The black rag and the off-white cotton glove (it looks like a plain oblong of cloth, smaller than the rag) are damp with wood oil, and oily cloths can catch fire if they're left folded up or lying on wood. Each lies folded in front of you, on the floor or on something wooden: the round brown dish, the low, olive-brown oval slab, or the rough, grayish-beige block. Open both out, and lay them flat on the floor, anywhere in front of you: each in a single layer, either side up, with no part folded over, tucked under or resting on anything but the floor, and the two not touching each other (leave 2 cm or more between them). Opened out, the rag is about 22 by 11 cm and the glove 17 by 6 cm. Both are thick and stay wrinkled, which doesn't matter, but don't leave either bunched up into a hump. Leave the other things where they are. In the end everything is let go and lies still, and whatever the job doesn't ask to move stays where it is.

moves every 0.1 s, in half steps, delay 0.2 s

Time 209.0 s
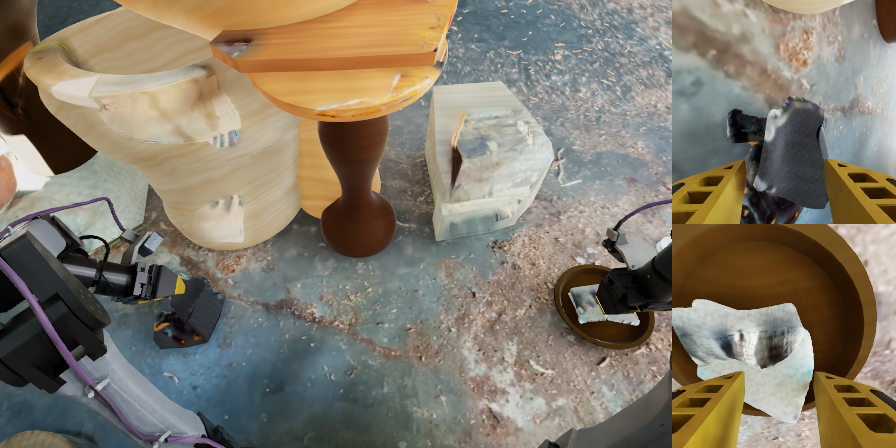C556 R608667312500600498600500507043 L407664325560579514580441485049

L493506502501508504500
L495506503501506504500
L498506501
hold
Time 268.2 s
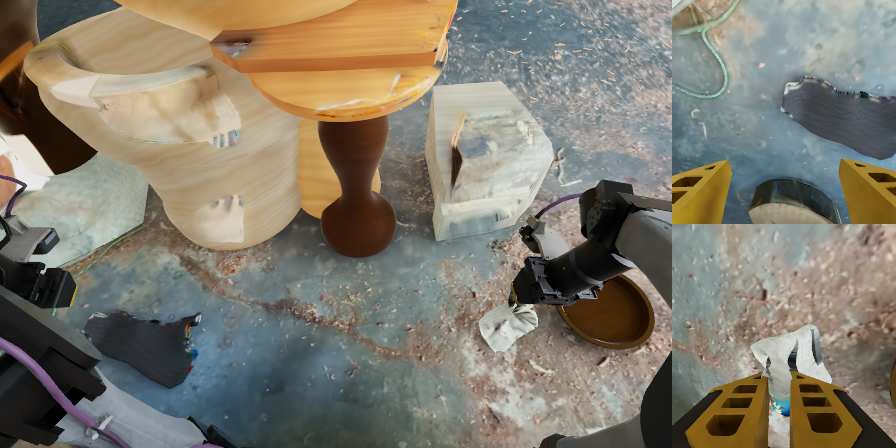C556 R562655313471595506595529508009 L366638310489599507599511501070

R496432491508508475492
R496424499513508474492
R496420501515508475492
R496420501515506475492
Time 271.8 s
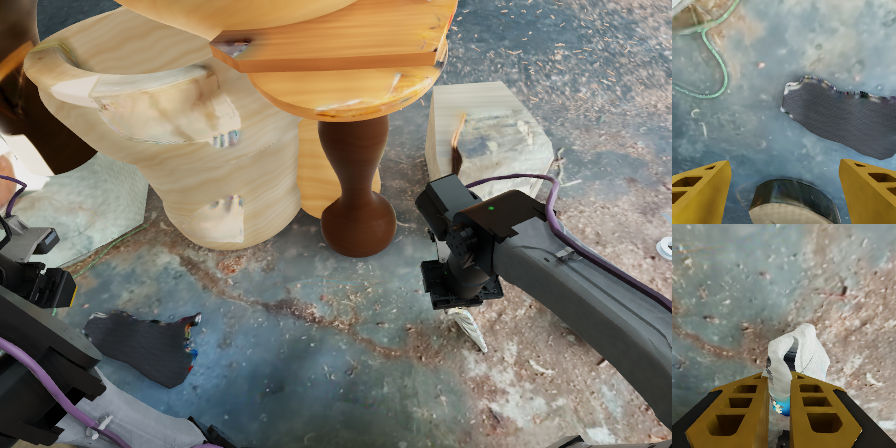C556 R527650310501600507600498509009 L366638310489599507599511501070

R450570493492512483492
R453566498494510484492
R454558502495510486492
R472540505499508489492
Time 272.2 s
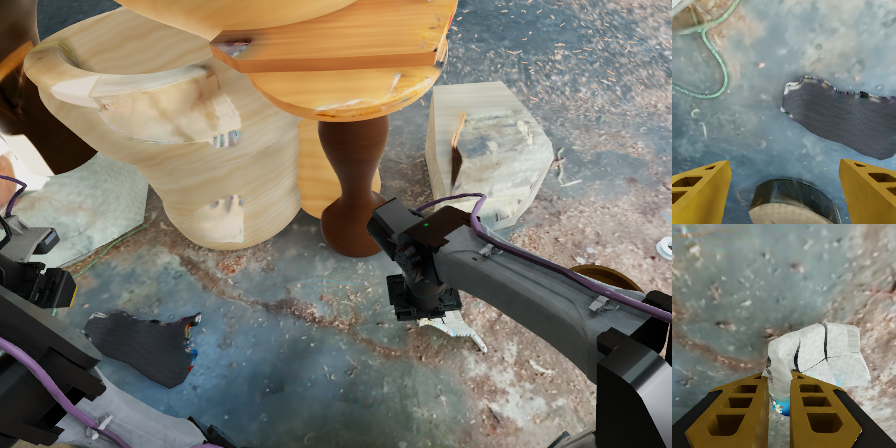C556 R517660309507600503599493507009 L366638310489599507599511501070

R477536502499508489492
R483536502499508487492
R480538499497506487492
R488534497497504489492
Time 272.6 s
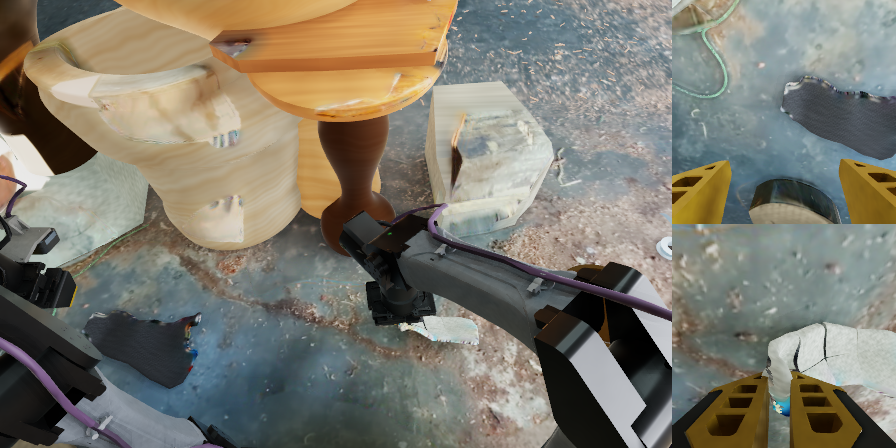C556 R511665310509600502599491505009 L366638310489599507599511501070

R495530497497504489492
R499526498497504489492
R497528497497502489492
R498530493495502488492
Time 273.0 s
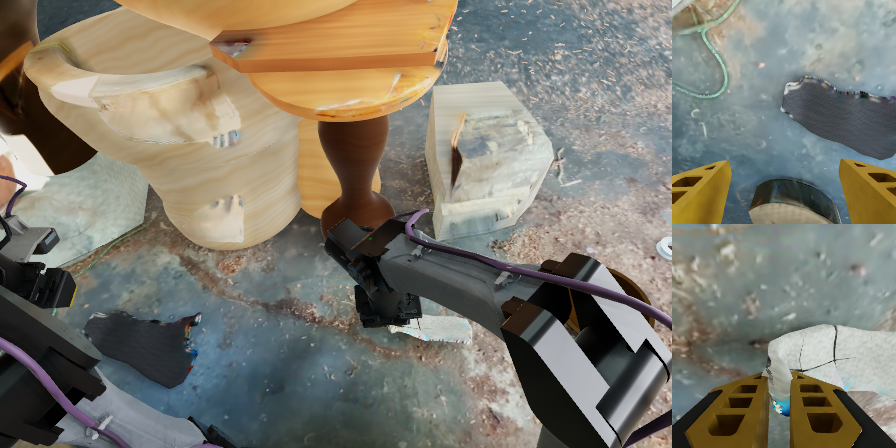C556 R507668310511599502599489504009 L366638310489599507599511501070

R500528494495502488492
R500528494497502489492
R500526494497502489492
R504524493497502489492
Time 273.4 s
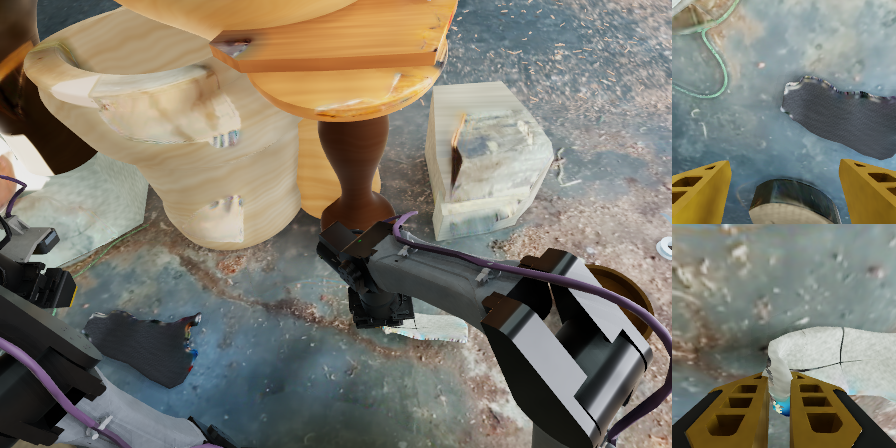C556 R505670310512599501599488504009 L366638310489599507599511501070

R508520494496502491492
R512518495496502491492
R514516493496502491492
R514516493496502491492
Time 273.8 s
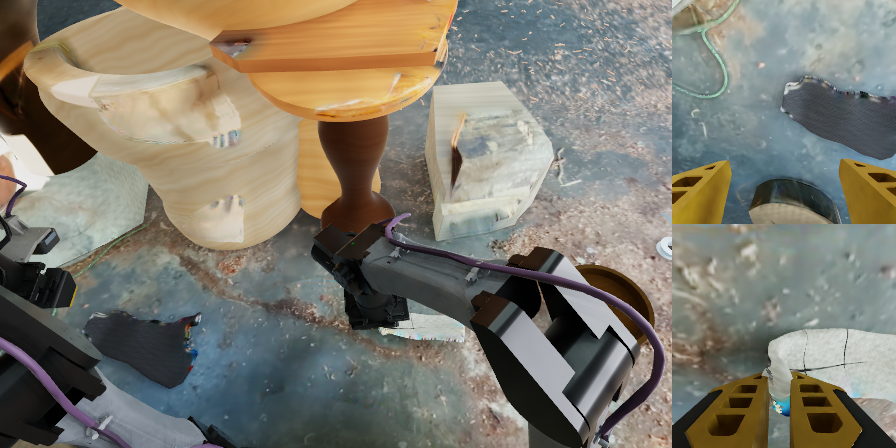C556 R504671310513599501599487504009 L365638310489599507599511501070

R514516493496502491492
R514516493496502491492
R512512495496500493492
R508506494
R507502496
R505500495
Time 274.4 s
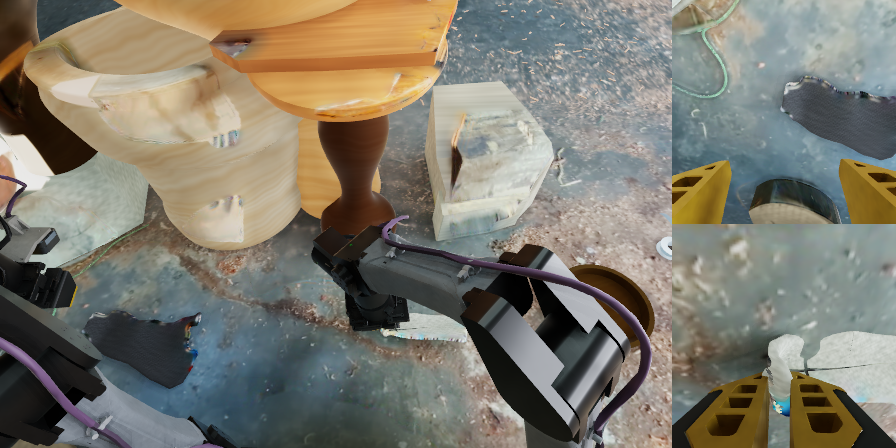C556 R505673310516599500599484504009 L366638310489599507599511501070

R505500495
R505500495
R505500495
R503500495
R503500495
R503500497
hold
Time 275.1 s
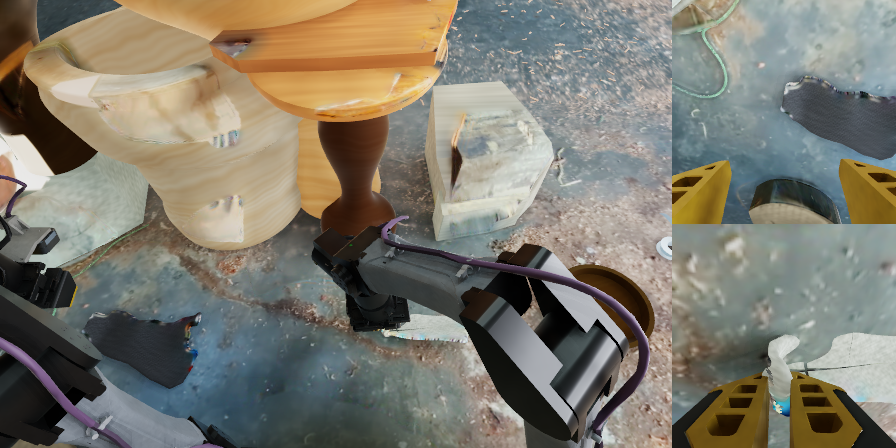C556 R505673310517599500599483504009 L366638310489599507599511501070

hold
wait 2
R494500500500500500514
R487500501500500500508
R482498499500500500521
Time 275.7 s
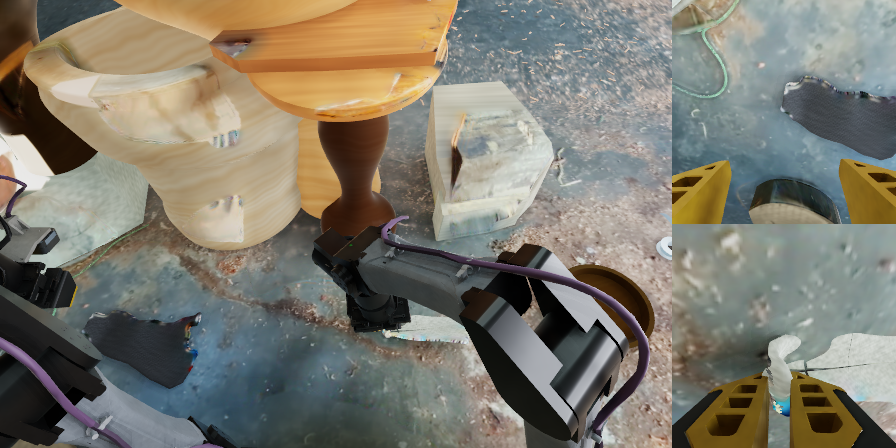C556 R505673309517599499598483504010 L365638310489599507599511501070

R475496502502500501513
R473494501503502503524
R475494502501502502516
R477476500501502502516
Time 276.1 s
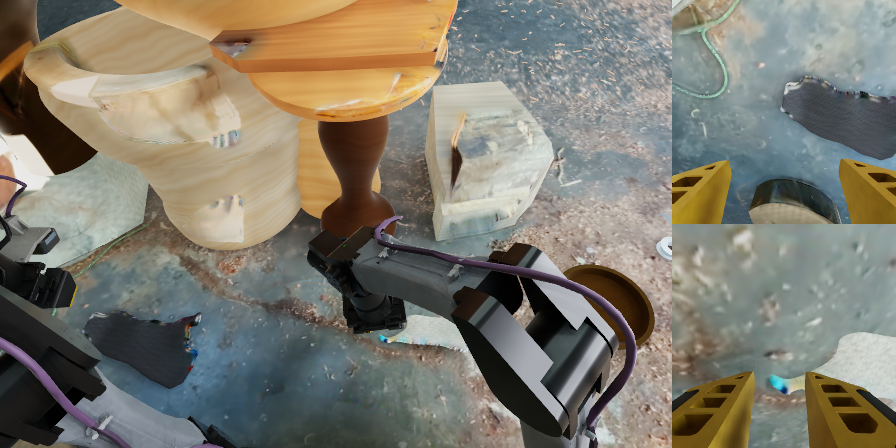C556 R503673309518598499598482505035 L365638310489599507599511501070

R477460500502502501508
R480438497501502502510
R486424492500504500506
R498406483502504509509
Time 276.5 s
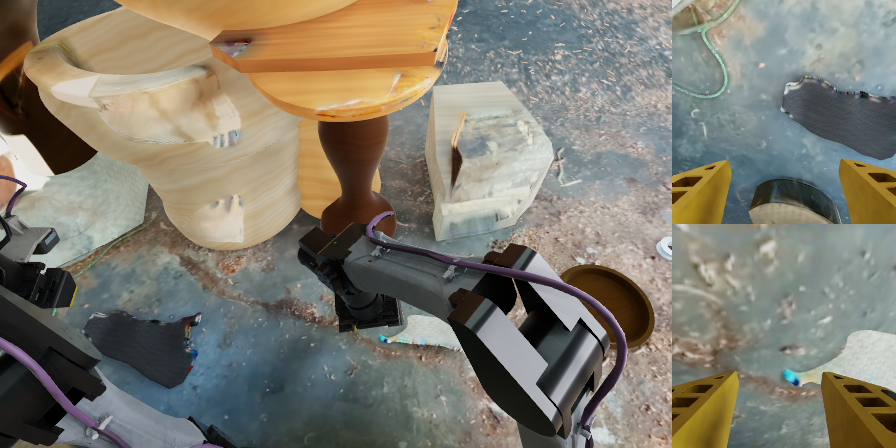C556 R500669310517598500598483506057 L365638310489599507599511501070

R505390474506504518506
R512372464509502527508
R511360459511502536505
R507400465505502528500
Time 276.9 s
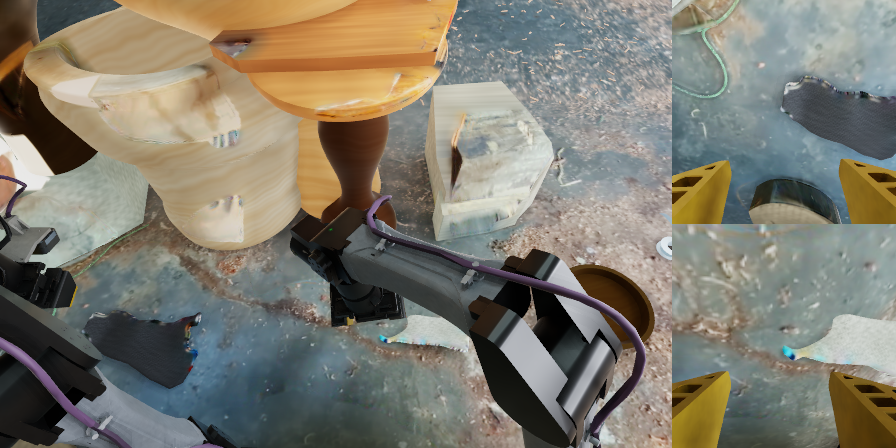C556 R500656308514599502599486505067 L365638310489599507599511501070

R505450474499502518500
R498488483494500509500
R495496488496500507500
R494496490496500507500
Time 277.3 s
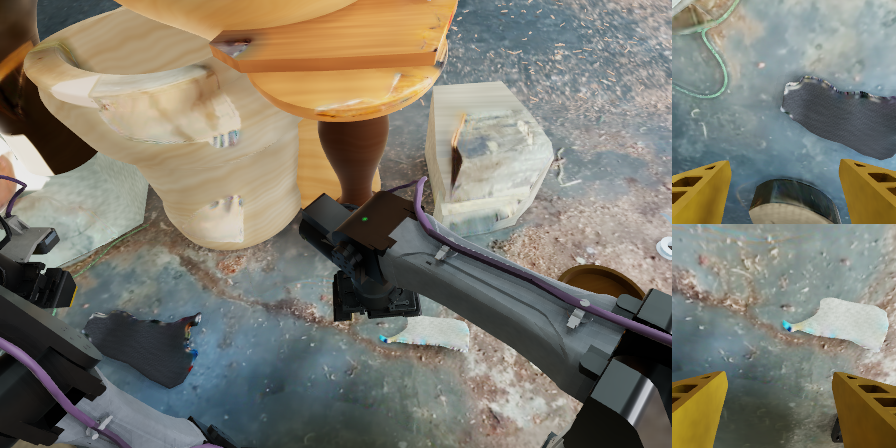C556 R501644305505600506600495504069 L365638310489599507599511501070

R494496492498502508500
R495496495498502508500
R497496495
R498494499
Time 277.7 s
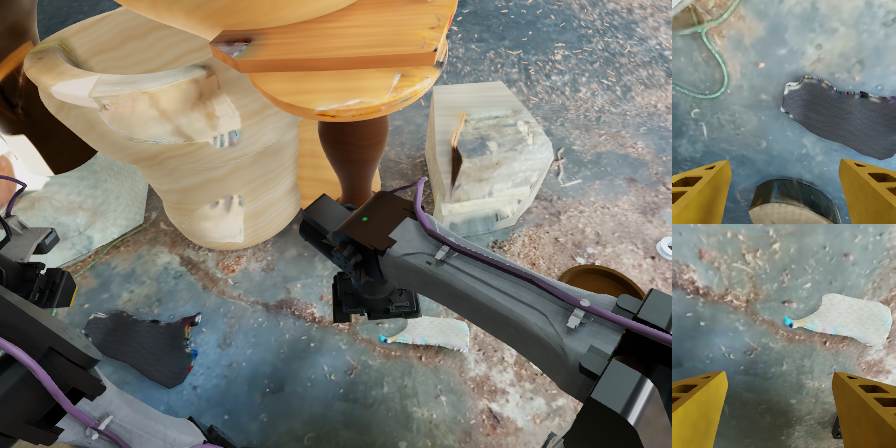C556 R501644304504600504600496504069 L365638310489599507599511501070

R498492501
R497492503
R497494505
R497498505
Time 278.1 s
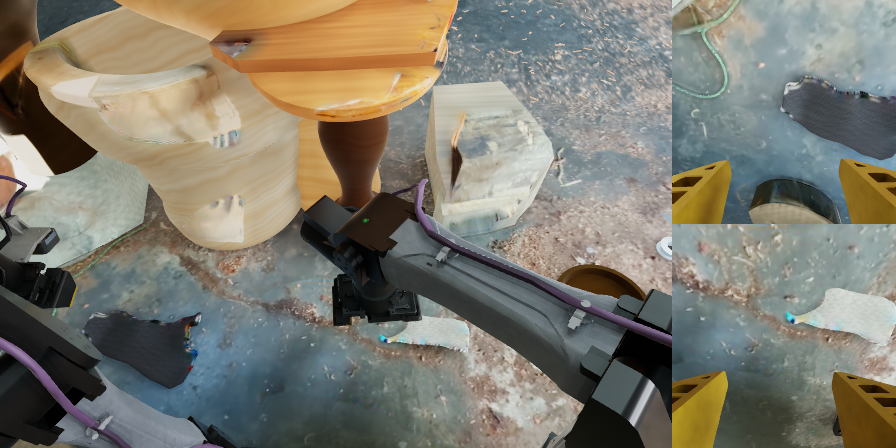C556 R501644303503600503600497505069 L365638310489599507599511501070

R497500505
R497500505
R499500504
hold
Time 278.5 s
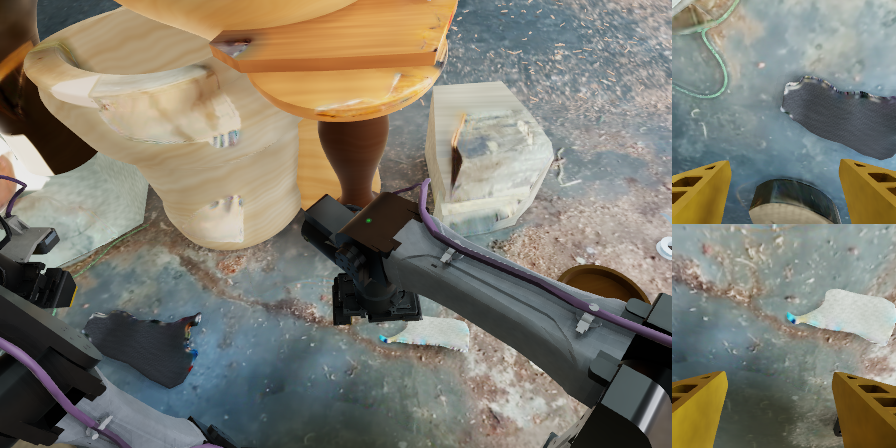C556 R500643303502600504600498505069 L365638310489599507599511501070

hold
hold
hold
hold
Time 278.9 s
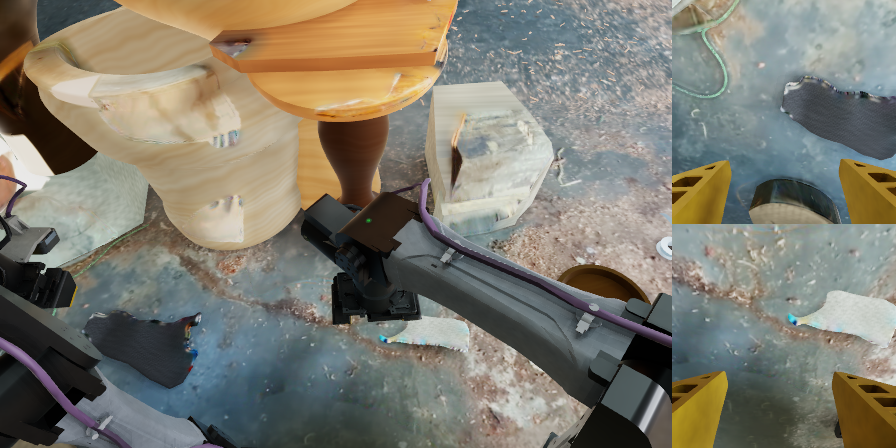C556 R500643304501600504600498505069 L365638310489599507599511501070

hold
hold
hold
hold
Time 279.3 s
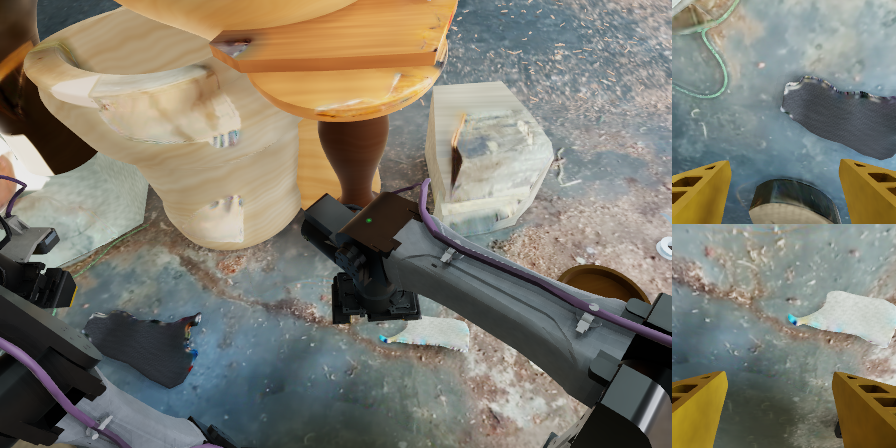C556 R500643304501600504600498504069 L365638310489599507599511501070

hold
hold
hold
hold
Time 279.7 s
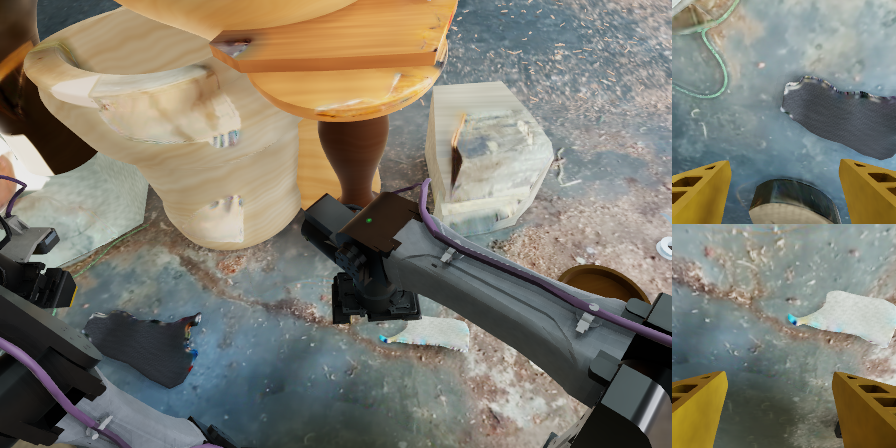C556 R500643304501600504600498504069 L365638310489599507599511501070

hold
hold
hold
hold
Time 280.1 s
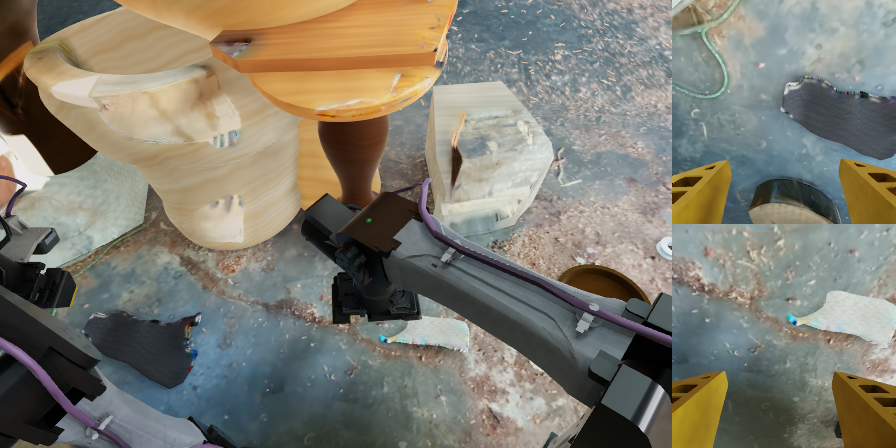C556 R500643304501600504600498504069 L365638310489599507599511501070

done
